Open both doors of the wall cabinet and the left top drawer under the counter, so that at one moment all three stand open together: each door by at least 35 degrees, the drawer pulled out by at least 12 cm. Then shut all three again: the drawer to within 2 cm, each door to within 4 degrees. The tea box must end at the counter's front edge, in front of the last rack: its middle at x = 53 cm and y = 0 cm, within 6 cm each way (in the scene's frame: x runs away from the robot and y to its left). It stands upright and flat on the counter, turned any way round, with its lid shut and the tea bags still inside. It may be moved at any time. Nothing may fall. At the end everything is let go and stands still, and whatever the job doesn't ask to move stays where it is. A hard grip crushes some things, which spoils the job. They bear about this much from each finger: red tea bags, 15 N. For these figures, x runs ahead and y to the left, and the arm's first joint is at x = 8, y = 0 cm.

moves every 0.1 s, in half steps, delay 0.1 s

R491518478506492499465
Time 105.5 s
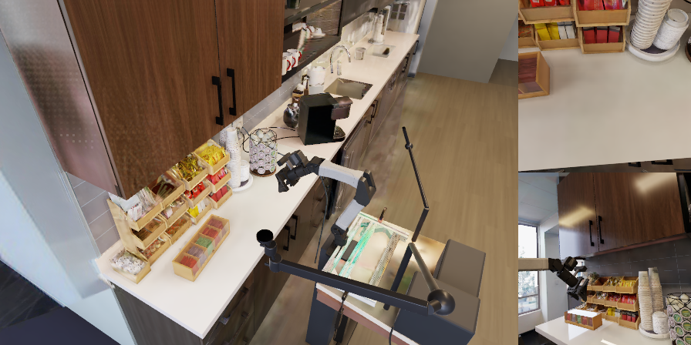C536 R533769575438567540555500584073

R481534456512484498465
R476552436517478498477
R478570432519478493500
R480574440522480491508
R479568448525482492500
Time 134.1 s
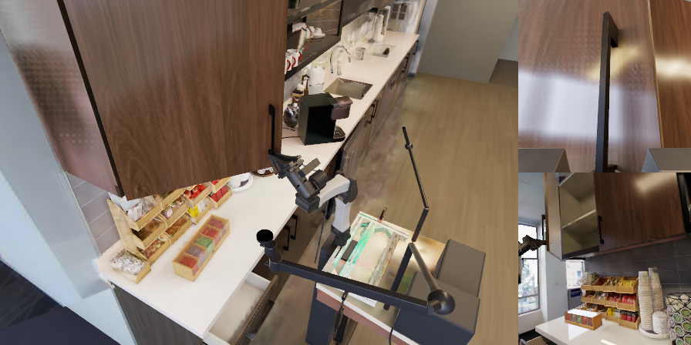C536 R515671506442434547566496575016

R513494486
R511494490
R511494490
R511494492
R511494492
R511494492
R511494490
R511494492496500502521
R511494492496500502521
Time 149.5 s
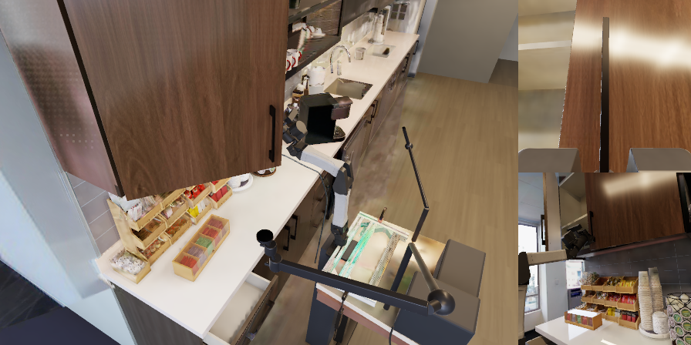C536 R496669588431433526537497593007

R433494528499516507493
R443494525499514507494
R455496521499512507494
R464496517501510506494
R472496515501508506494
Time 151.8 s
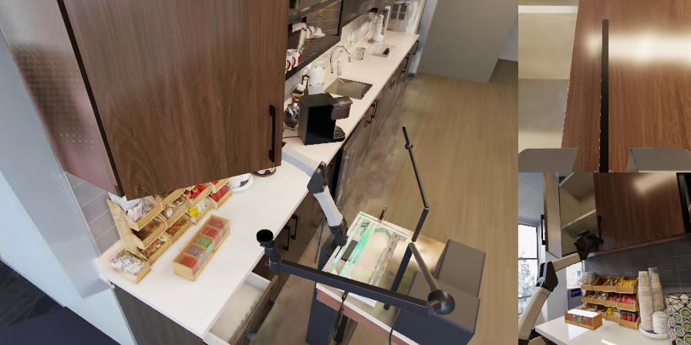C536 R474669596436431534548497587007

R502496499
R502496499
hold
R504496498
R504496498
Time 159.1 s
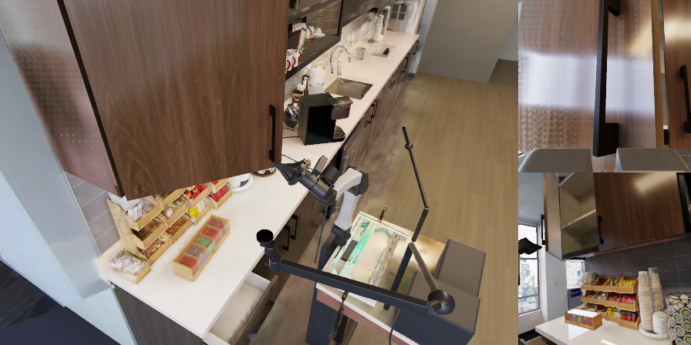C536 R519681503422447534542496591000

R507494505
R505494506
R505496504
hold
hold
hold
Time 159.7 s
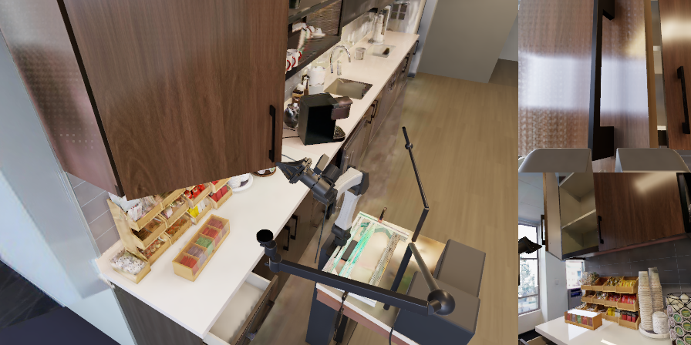C536 R520680504423446534542497591000

hold
R494502510
R490502523
R486502534
R485504535
R478508536
R470514534504496498500
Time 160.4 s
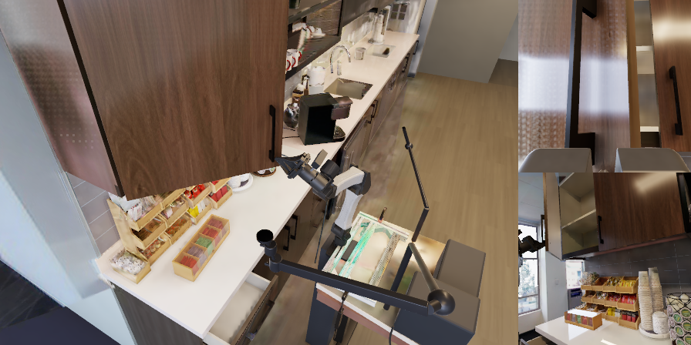C536 R520678511424446536543500590000

R461518550505498497500
R456520559505496497500
R449522563505494497500
R445524563504492498500
R445526551504490498500
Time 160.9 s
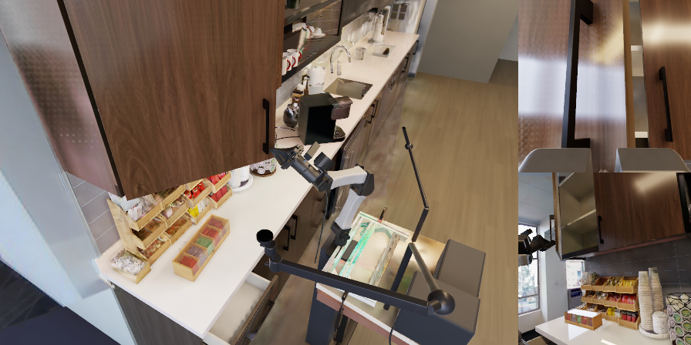C536 R514677526427443538546499589000

R438528546504488495500
R433528544504488495500
R429528542504488495500
R420528542503488496500
R417526544502488495500
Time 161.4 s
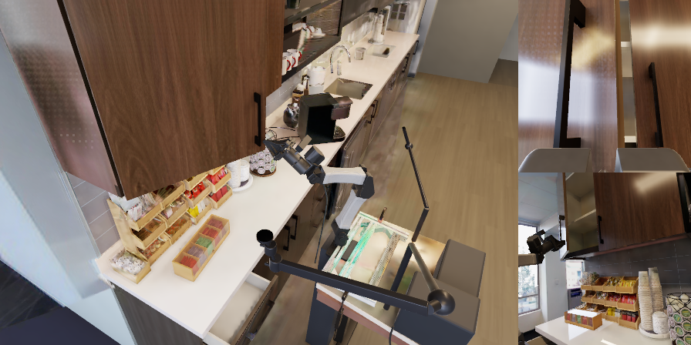C536 R507677541429441537546500589000

R419524544502490495500
R417524548502490495500
R415524549503490496500
R420522546501492497500
R417522548501492497500
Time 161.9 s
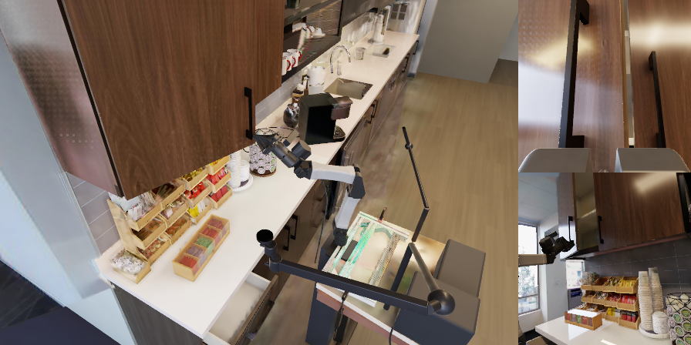C536 R496678553428440536545499589000

R415520549502492499500
R421516548503494501500
R418518550501494502500
R417516548501494502500
R420512546502494504500
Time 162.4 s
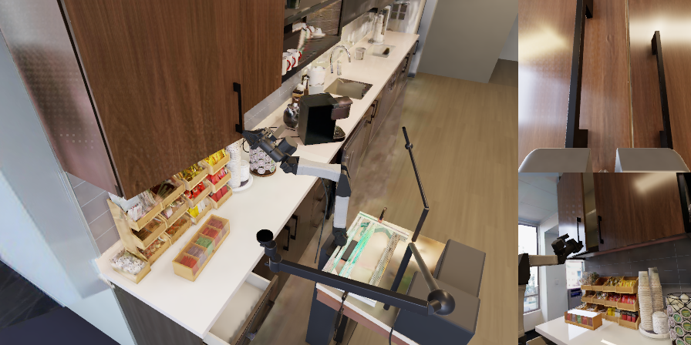C536 R483679564428440534544498590000

R422516545502494504500
R428518540
R434518534
R442520528
R448524525499498498500
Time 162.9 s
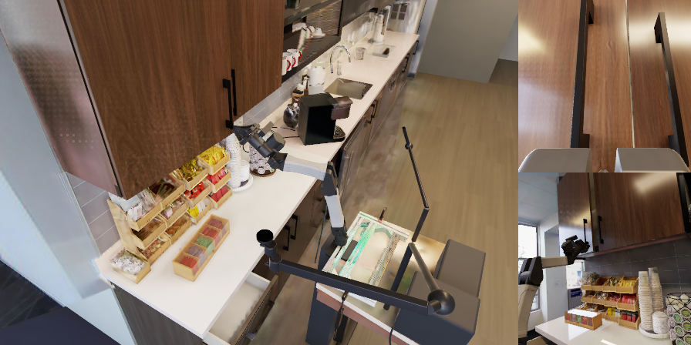C536 R472678572430437533543499590000

R457528518
R457534518
R457538518499498494500
R457536520499500494500
R455538521498500492500
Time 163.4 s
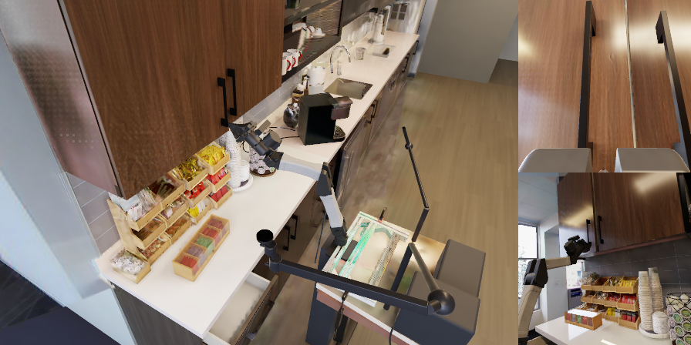C536 R468676574431434532542499591000

R455538521498500492500
R455540521498500492500
R458542520498500492500
R464542517497500490500
R466542513497498490500
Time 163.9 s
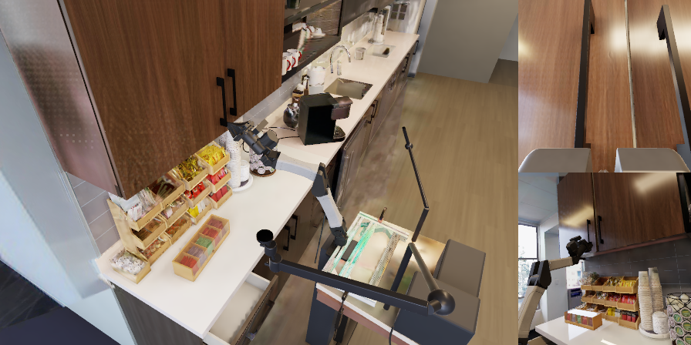C536 R466676576432434531543499590000

R470538511498498492500
R472538510496500493500
R472538510496500493500
R474534511497500495500
R478530509497500495500
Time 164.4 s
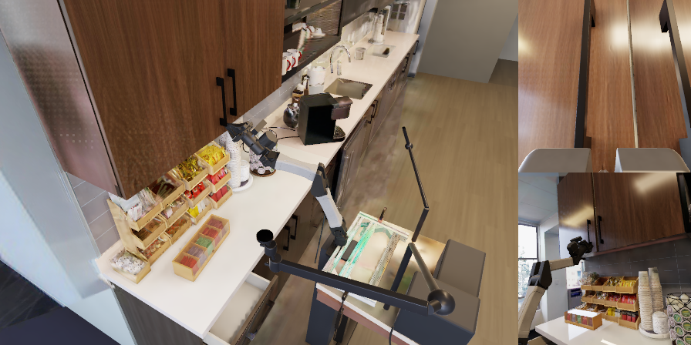C536 R464678577431435531542498591000

R485522506
R495510503
R504496500
R508490498
R508490498
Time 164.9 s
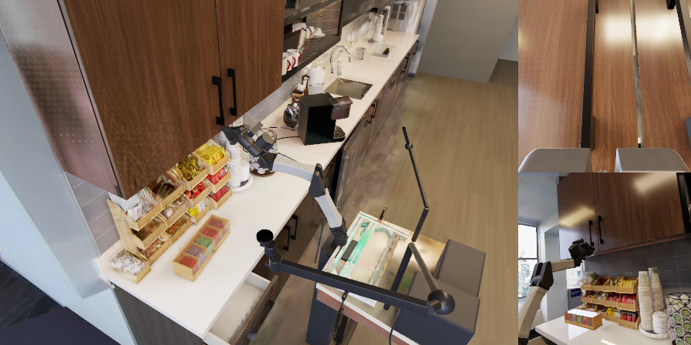C536 R461682578429438532542498591000

R508490498
R508490498
R508490498
R508490498
R508490498
R506492499
R506492499
R506492499
R506492499
R506492499
R506492499
R506492499
R506492499
R518516484499500498500
R532538470497500495500
R541554458496500493500
R534554457496500493530
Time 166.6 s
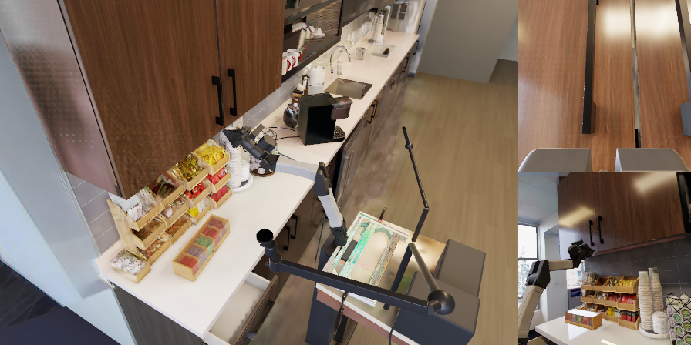C536 R464688577426442533542498591000

R519560450495500491530
R506568447494500489524
R496582453494502485500
R492590459493504483500
R492588463493504483500
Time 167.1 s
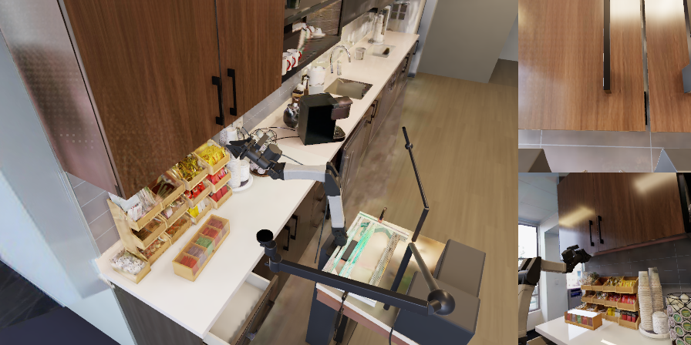C536 R468701569421450535541499591030

R496588462493504483500
R497584459494504485500
R498580458494504485500
R498580458496504484500
R499582460495504482500
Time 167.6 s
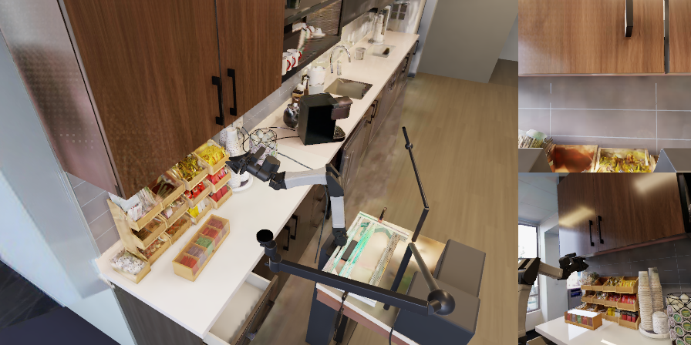C536 R467718561415463537541499591030

R499584460495504482500
R498586461493504483500
R497590459493502483500
R498590461493502483500
R498592458493502483500
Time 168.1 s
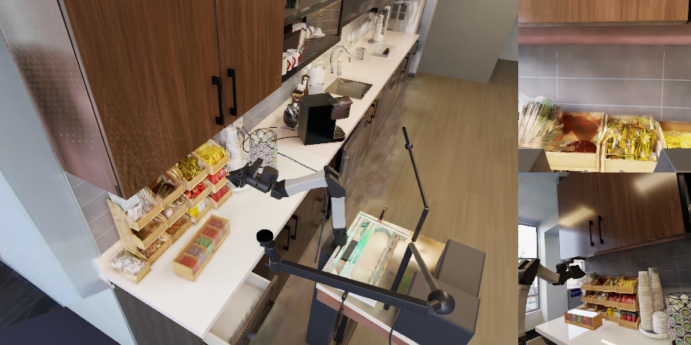C536 R467734554411475539541498591030

R498592458491502482500
R496594457491502482500
R493600456490502481500
R491612457491502478500
R489624458490502476500
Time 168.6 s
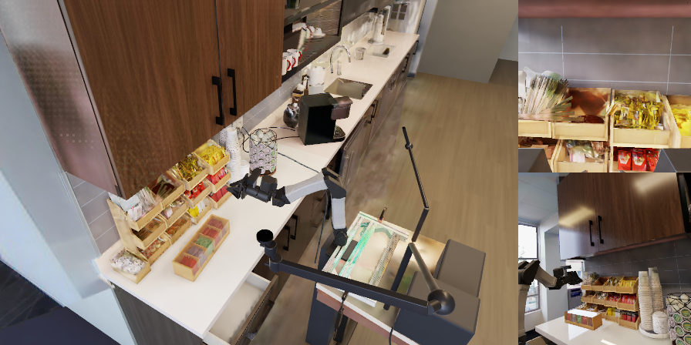C536 R467746547410484540541498591030

R488638456490502472500
R486650456489502470500
R488650455490502467500
R492650455490500467500
R495652455491500466500
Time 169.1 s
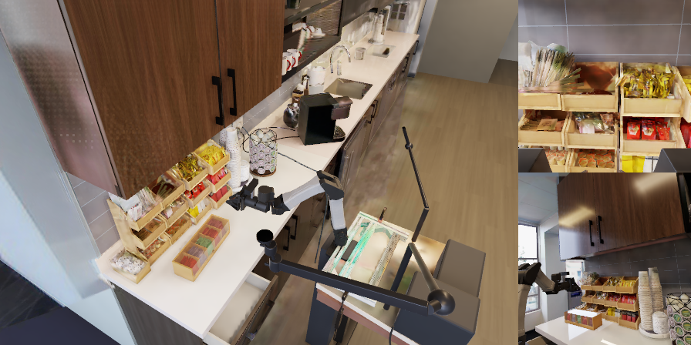C536 R466761540409494541541500591030

R497654456490500464500
R497658454492502463500
R500660453491502462500
R503658453492502463500
R504654455492500463500
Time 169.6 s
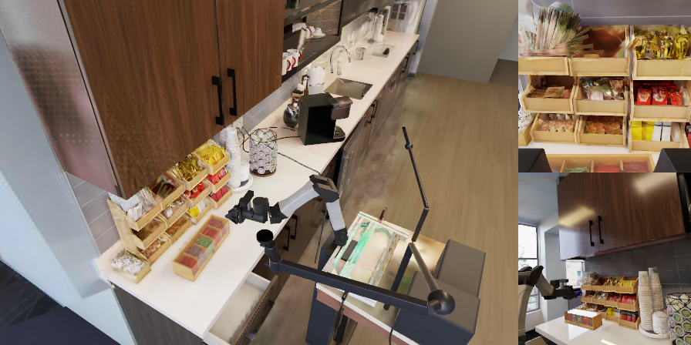C536 R465778533409508540541501591030

R504648455493500465500
R504644455491500466500
R505640453491502466500
R502634452492502468500
R501620454492502472500
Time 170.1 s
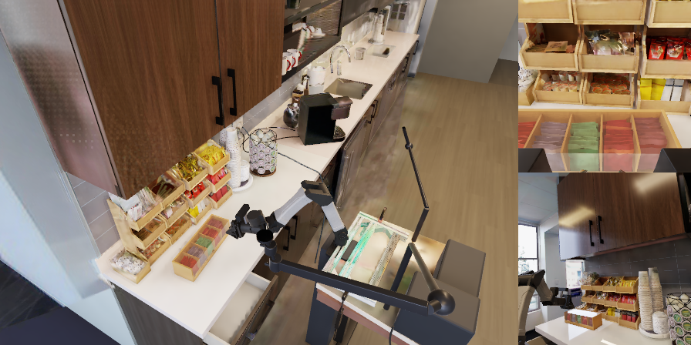C536 R465799527411524539540500591030

R501594463495500478500
R502586470496500479500
R501578472497500481500
R500576470498500483500
R505576470500500482500
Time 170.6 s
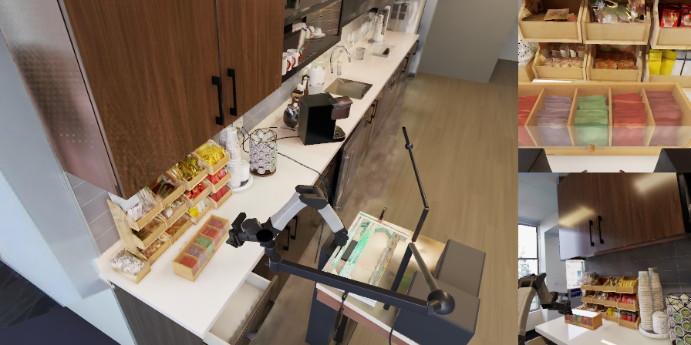C536 R465810522414533538541501591030

R506572472500500482500
R505566475501500484500
R504562478501500484500
R505560479501500484500
R505562479501500484500
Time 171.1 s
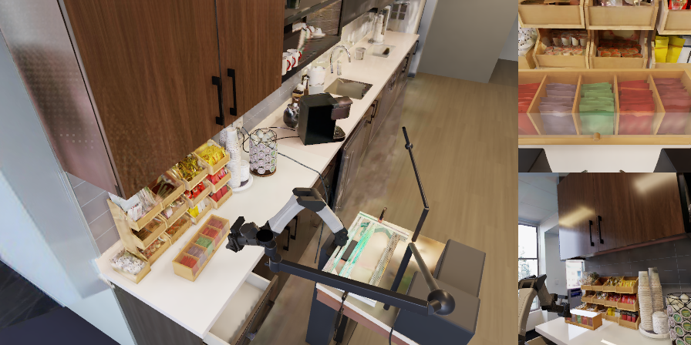C536 R464815520415537538541501591030

R507562478502500486500
R508558480502498486500
R508552485502498487500
R506546486502498487500
R506544486503498489500
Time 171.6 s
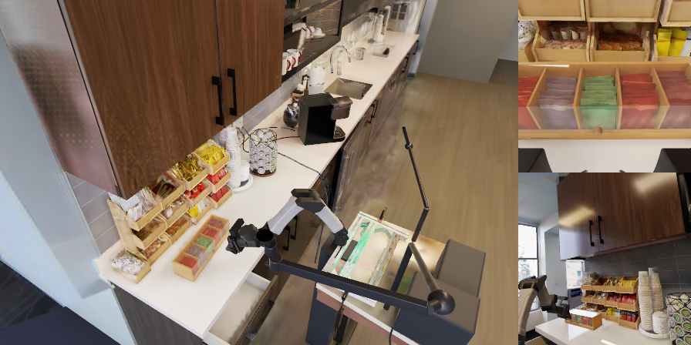C536 R464817519416539538541501591030

R506544486503498489500
R506544486503498489500
R507538487503498489500
R507526492503500492500
R502508499
R498496501
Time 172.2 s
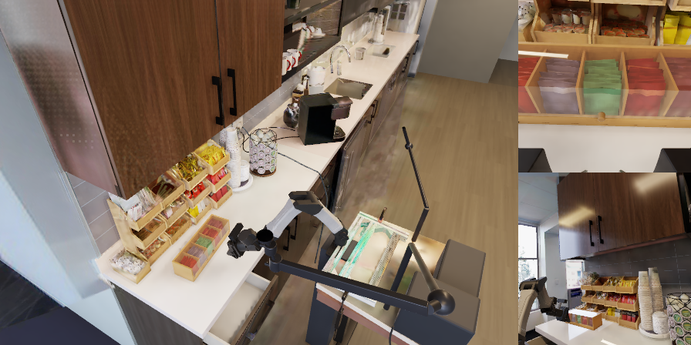C536 R466823517418543537540498592030

R496494502
hold
hold
hold
R473510509500500504500
R447522519501500506500
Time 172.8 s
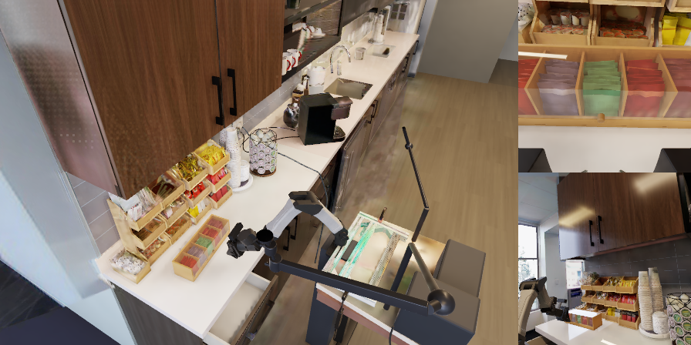C536 R465823517418543538541498591030

R432530526504502507500
R433528531504500507500
R438518537504500507500
R441506533502498508500
R448500525502496508500
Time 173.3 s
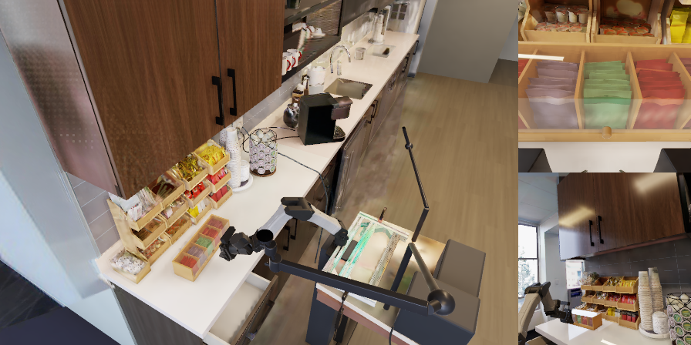C536 R455830520418541540543497590030

R457502518501494506500
R472504510502492504500
R478508509501492502500
R480508513501494502500
R476506515501494502500
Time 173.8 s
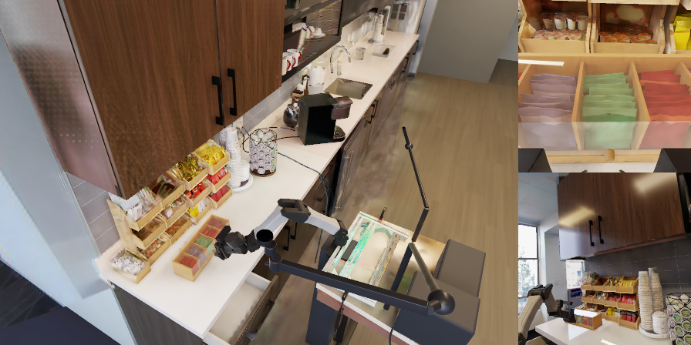C536 R449831521417539540543498590030

R475508517
R481508515
R485508515
R487510514502494499500
R490510512502494499500
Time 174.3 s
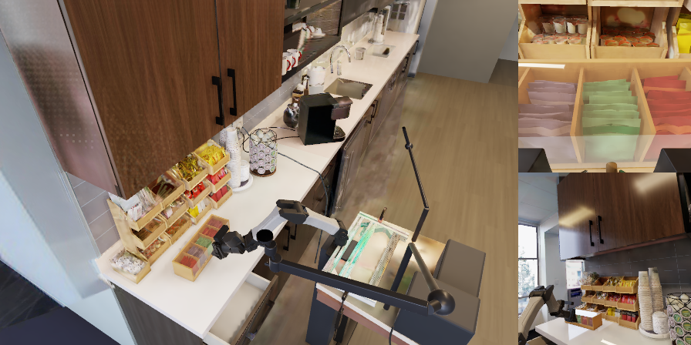C536 R445831523417538540543499590030

R492510511501494497500
R494508510501494497500
R496508509501494497500
R497508511503494496500
R498510510503494496500
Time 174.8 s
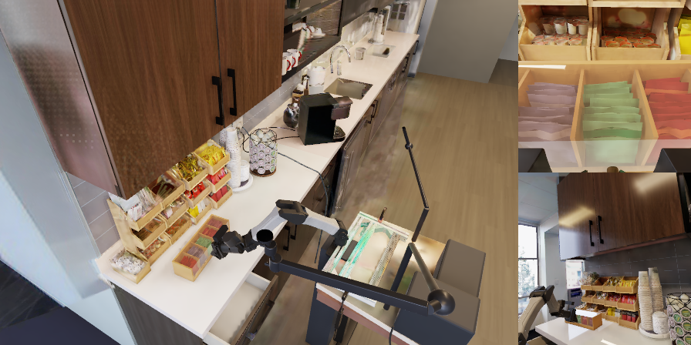C536 R444831523416538540543500590030

R497508508
R498506505
hold
hold
R499496498
